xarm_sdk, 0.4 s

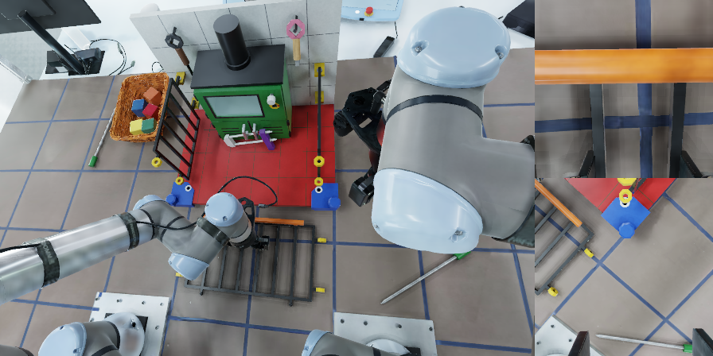R 356 -305 389, 0 0 -100, 68 -73 0, 77. L 284 8 14, -13 0 -99, -3 -100 0, 63. Camera 160 -198 895, 37 18 -91, 7 -98 -16
right.set_servo_cartesian([355.6, -305.3, 389.1, -179.9, 0.1, 43.0])
right.set_gripper_position(746)
left.set_servo_cartesian([284.3, 8.1, 14.2, 179.9, 7.5, -1.9])
left.set_gripper_position(607)

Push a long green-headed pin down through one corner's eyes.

right.set_servo_cartesian([352.8, -336.1, 364.9, -178.8, -1.7, 50.6])
right.set_gripper_position(683)
left.set_servo_cartesian([283.1, 8.6, 40.8, 179.9, 7.5, -1.9])
left.set_gripper_position(211)
